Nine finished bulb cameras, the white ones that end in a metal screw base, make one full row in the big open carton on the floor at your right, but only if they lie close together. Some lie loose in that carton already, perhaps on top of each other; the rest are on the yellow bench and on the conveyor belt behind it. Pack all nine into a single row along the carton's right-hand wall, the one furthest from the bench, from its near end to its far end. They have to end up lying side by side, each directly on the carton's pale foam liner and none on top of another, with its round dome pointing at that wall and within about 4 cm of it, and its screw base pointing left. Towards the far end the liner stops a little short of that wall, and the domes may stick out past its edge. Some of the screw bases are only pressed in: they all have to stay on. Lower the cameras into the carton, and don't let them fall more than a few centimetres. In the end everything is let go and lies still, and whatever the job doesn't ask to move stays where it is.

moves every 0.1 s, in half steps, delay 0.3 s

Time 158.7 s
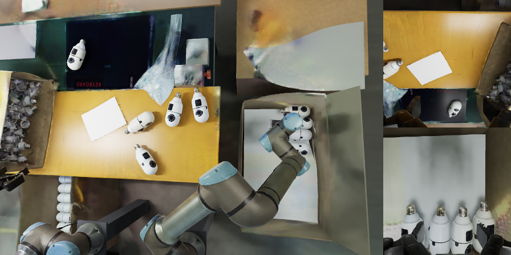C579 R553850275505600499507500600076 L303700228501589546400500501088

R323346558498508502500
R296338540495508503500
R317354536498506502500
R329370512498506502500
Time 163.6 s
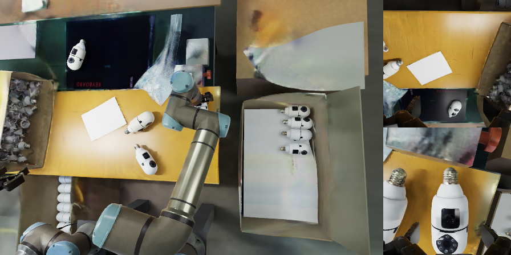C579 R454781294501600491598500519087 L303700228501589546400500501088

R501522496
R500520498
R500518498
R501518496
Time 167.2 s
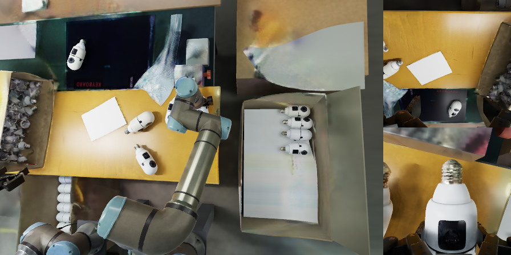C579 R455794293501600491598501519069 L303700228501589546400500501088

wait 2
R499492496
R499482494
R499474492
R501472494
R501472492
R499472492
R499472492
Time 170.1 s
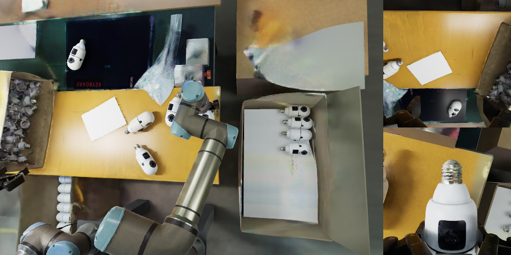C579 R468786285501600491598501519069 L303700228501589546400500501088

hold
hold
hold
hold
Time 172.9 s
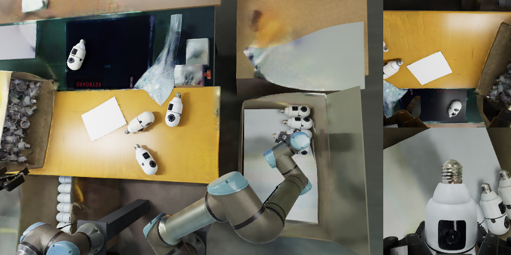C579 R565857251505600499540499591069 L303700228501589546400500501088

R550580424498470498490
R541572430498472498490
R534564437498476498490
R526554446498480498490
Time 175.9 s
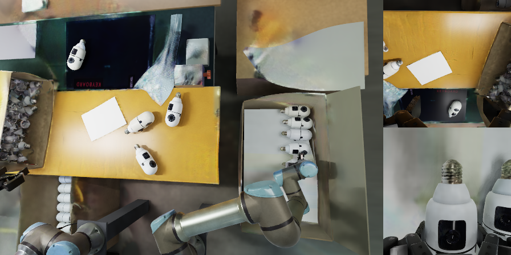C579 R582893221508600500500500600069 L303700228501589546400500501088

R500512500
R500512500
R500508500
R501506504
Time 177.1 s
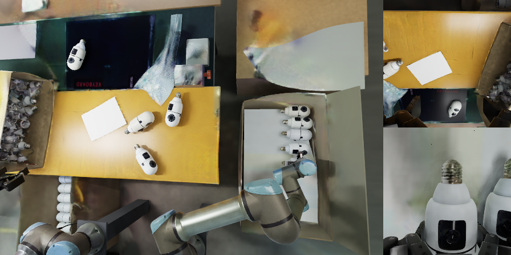C579 R583897223508600500500500600069 L303700228501589546400500501088

R501500504
R499500504
R499500504
R499502506
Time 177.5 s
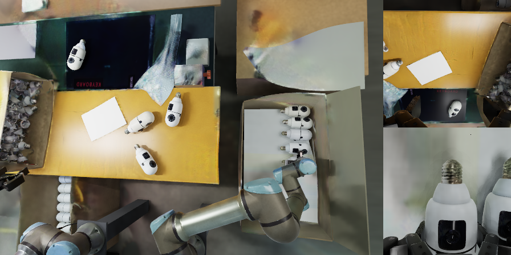C579 R583897224508600500500500600069 L303700228501589546400500501088

R501502506
R501502506
R501500504
R499500506
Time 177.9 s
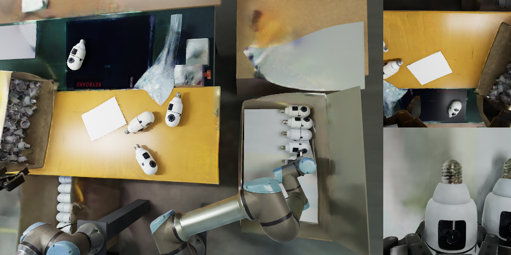C579 R583898225508600500500500600069 L303700228501589546400500501088

R499502506
R499502504
hold
hold
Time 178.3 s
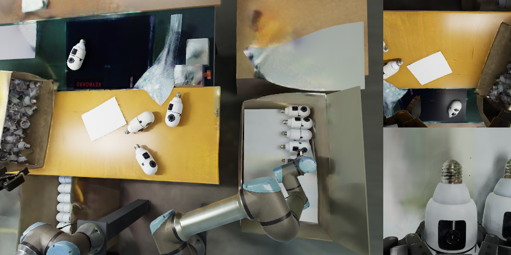C579 R583898226508600500500500600069 L303700228501589546400500501088

hold
hold
R500500500500502500514
R500500500500502500507
R500500500500500500507
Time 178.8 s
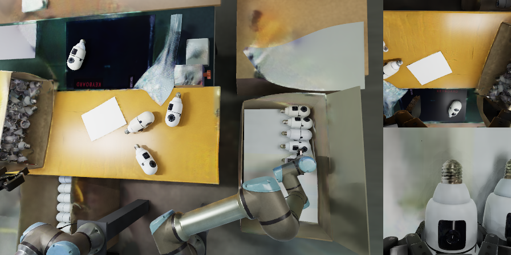C579 R583898226508600500500500600069 L303700228501589546400500501088

hold
hold
hold
hold
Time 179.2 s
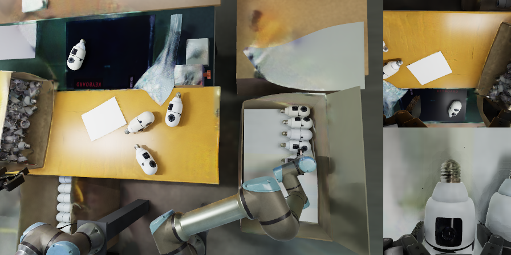C579 R583898226508600500501500600076 L303700228501589546400500501088

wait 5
R500490500
R498480500
R498470500
R500468502
R500468502
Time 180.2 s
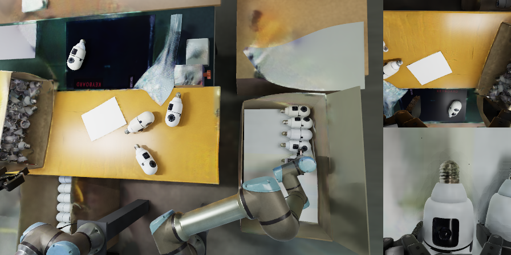C579 R582897226508600500500500600076 L303700228501589546400500501088

R500468502
R500468500
R500468500
R500468502
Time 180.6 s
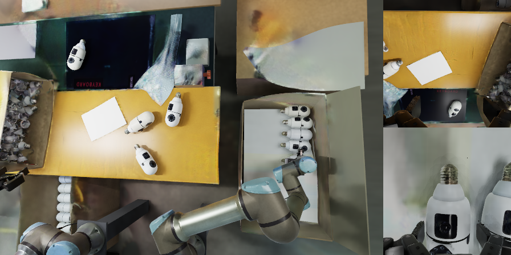C579 R582893226508600500500500600076 L303700228501589546400500501088

R500468502
R500478502
R502488500
R502496500
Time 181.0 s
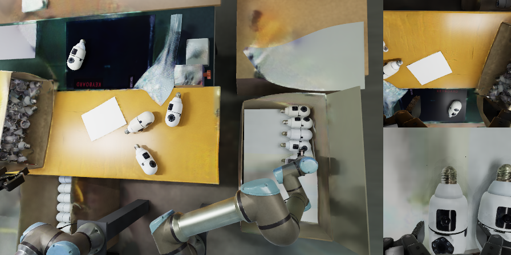C579 R581888226508600500500500600076 L303700228501589546400500501088

R502496500
R502496500
R502496500
hold
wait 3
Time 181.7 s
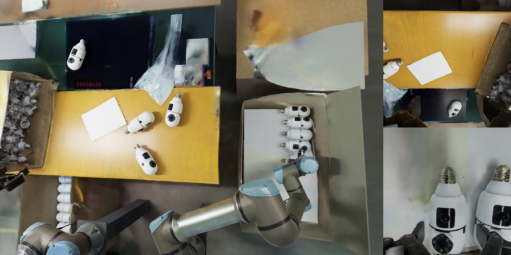C579 R581886226508600500500500600076 L303700228501589546400500501088

R496490513
R479460547500502500500
R452416597
R417370644500506500500
R377334675500506500500
R333304692502508500500
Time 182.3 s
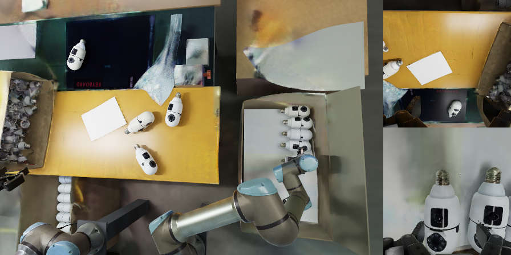C579 R579881231508600500501500600076 L303700228501589546400500501088

R380368625
R352356620502506500500
R305334621500508502500
R324350607500506500500
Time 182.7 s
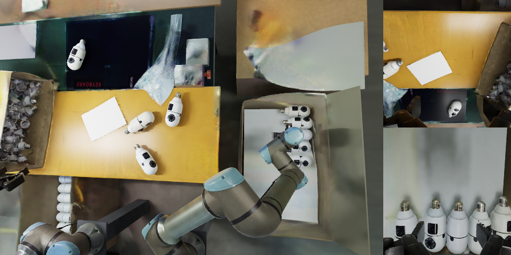C579 R557852262508600500505499600076 L303700228501589546400500501088

R313352580500506500500
R278340562500506500500
R301356556
R312368527500506500500
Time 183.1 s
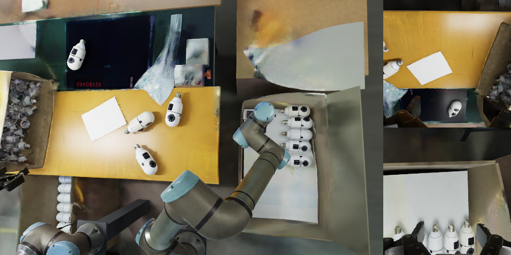C579 R527825281508600500509499600076 L303700228501589546400500501088

R300368505500506500500
R321382502
R348402485500504498500
R360414475500504500500
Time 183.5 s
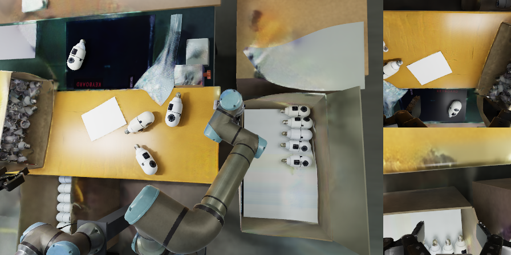C579 R491800289507600500512499599076 L303700228501589546400500501088

R337400467500504500500
R403440474
R457476488
R491496496
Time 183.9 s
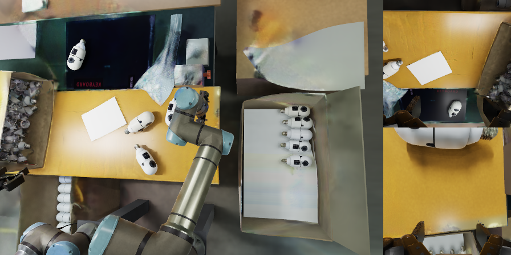C579 R460779286508600500515499599076 L303700228501589546400500501088

R500502500
hold
hold
hold
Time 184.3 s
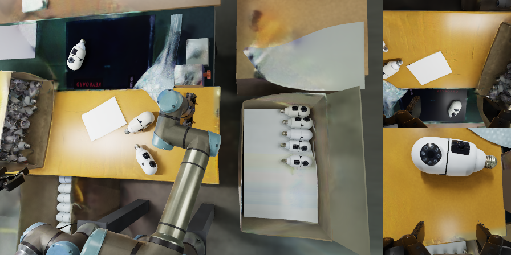C579 R451774284508600500515499599076 L303700228501589546400500501088

R500500502500502500500
R498500502500508500500
R493502503500514500500
R487504504500520500500
R483504505502526502500
R481504505502532502500
R479504506502538502500
R474504508500542502500
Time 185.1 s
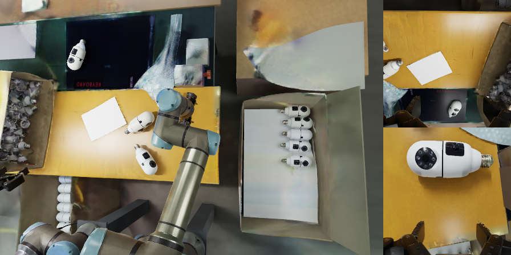C579 R450774284508600499525499597076 L303700228501589546400500501088

R472504507500546502500
R470506507499550504500
R470506507502552502500
R468506508502554502500
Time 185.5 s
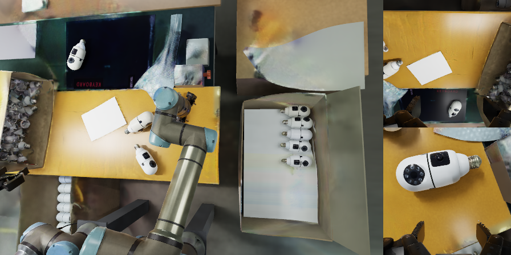C579 R446775285506600498548498588076 L303700228501589546400500501088

R466506508500556502500
R466506508498556502500
R466506508498558502500
R464506506498556502500
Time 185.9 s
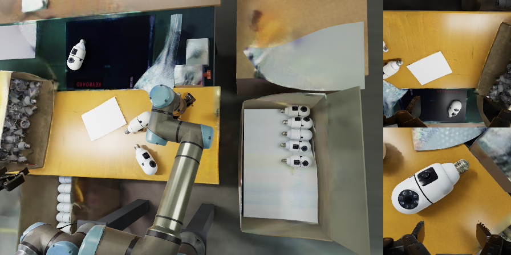C579 R440775287504600497574499568076 L303700228501589546400500501088

R464506506498556502500
R467506504498554502500
R468506507498552500500
R471506505498548500500
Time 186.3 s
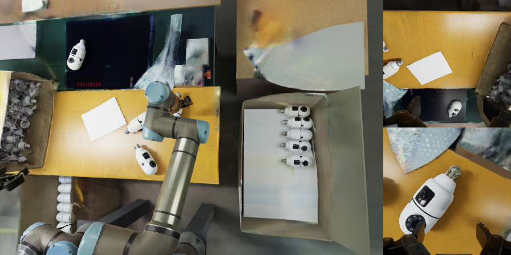C579 R434776288502600495593500537076 L303700228501589546400500501088

R471504505496546499500
R475504504496542501500
R477504502498536500500
R481504503498530500500
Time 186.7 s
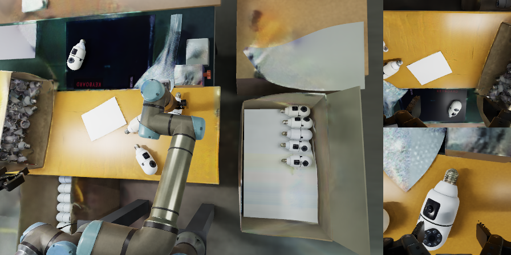C579 R429777289500600493600500505076 L303700228501589546400500501088

R484504501498524500500
R487502502498520500500
R492502501500512500500
R496502501
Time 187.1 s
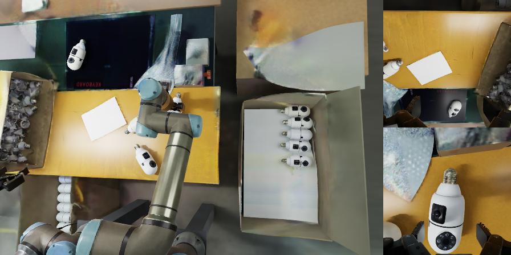C579 R425778289498600492598500483076 L303700228501589546400500501088

hold
hold
hold
hold
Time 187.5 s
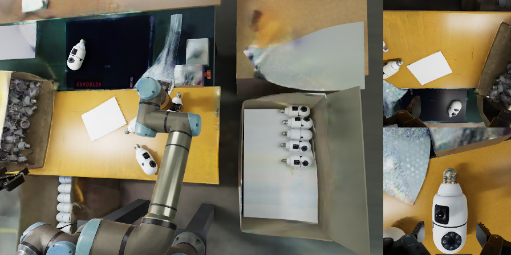C579 R424778289498600492597500476076 L303700228501589546400500501088

R500512498500500500512
R500522498500498500512
R501530496498498500512
R500530498
R500520498
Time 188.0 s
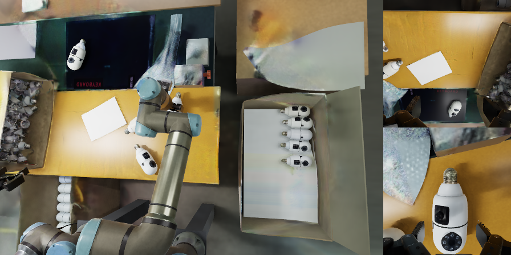C579 R424779289498600492597500476081 L303700228501589546400500501088

R500518498
R500516498
R500520498
R500518498
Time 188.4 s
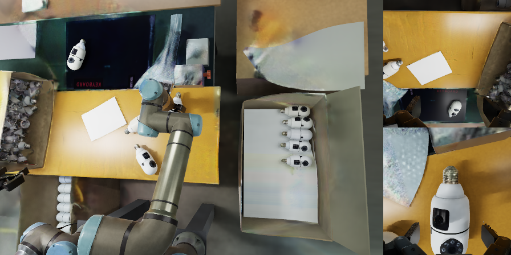C579 R424783289498600491597500476087 L303700228501589546400500501088

R500518498
R500516498
R500514498
R500512498
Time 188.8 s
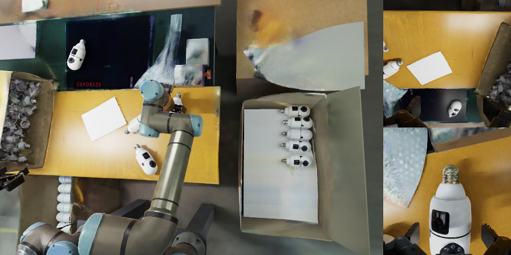C579 R424787289498600491597500476087 L303700228501589546400500501088

R500512498
R500512498
R500510498
R500510500
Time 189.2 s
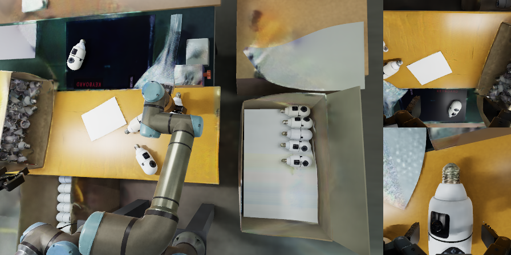C579 R424789288498600491597500476087 L303700228501589546400500501088

R500508500
R500508500
R500506498
R500506498
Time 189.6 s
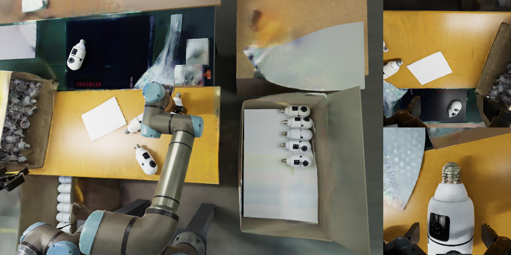C579 R424791288498600491597500476087 L303700228501589546400500501088

R500506498
R500506500
R500506500
R500506500
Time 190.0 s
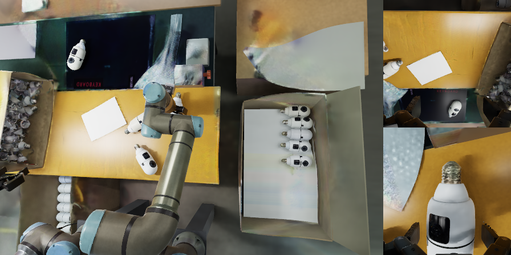C579 R424792288498600491597500476087 L303700228501589546400500501088

R500506498
R500506498
R500506498
R500506500
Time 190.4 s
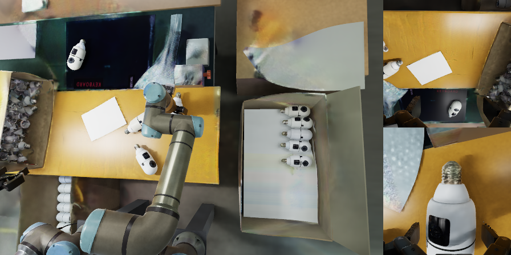C579 R424793288498600491597500476087 L303700228501589546400500501088

R500506500
hold
hold
hold
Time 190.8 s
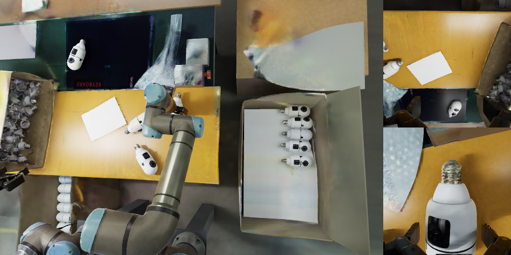C579 R424794288498600491597500476087 L303700228501589546400500501088

hold
R500500500500500500460
R500500500500500500460
R500500500500500500460
R500500500500500500460
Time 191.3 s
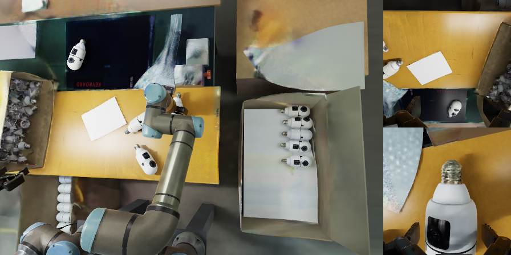C579 R424794288498600491597500476087 L303700228501589546400500501088

R500500500500500500460
R500500500500500500460
R500500500500500500460
hold
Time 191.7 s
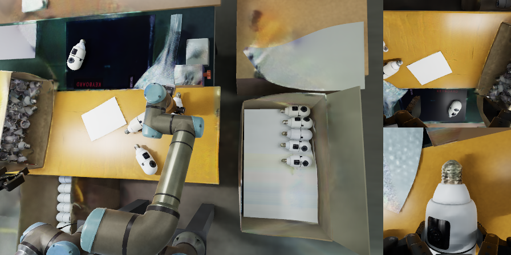C579 R424794288498600491597500476069 L303700228501589546400500501088

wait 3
R499492496
R499482494
R500474490
R499470492
R501472492
R501472492
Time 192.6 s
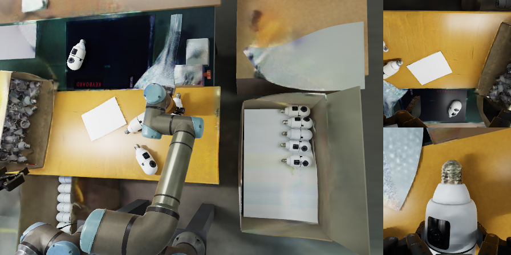C579 R423793287498600491597500476069 L303700228501589546400500501088

R501472492
R501470492
R501470494
R501470494
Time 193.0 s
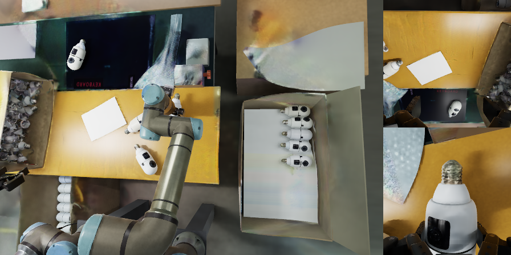C579 R423789286498600491597500476069 L303700228501589546400500501088

R501480496
R502486500
R502494502
R502494502
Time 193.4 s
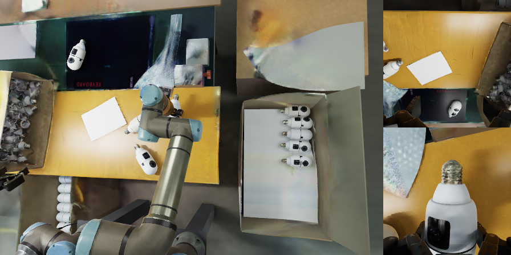C579 R423785284498600490597500476069 L303700228501589546400500501088

R502494502
R502494502
R502496502
hold
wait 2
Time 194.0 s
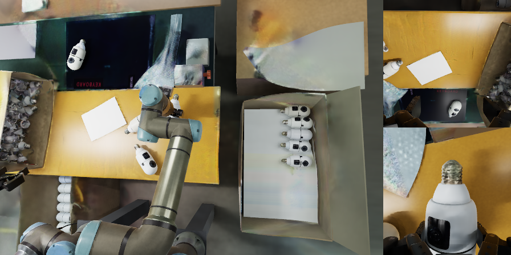C579 R423784284498600491597500476069 L303700228501589546400500501088

R515500497
R558502484502496500490
R617506462502490500490
R664512438500484500490
R688514416500482500490
R691516398500482500490
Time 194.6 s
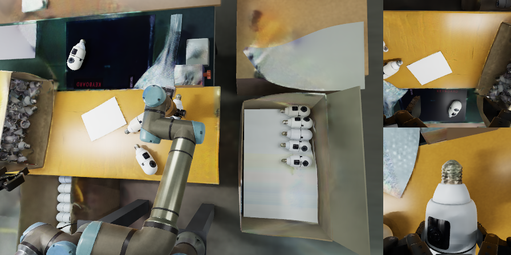C579 R430783283498600492598500478069 L303700228501589546400500501088

R679516386500482500490
R652516387498482500490
R613514402498486500490
R569510435498490500490
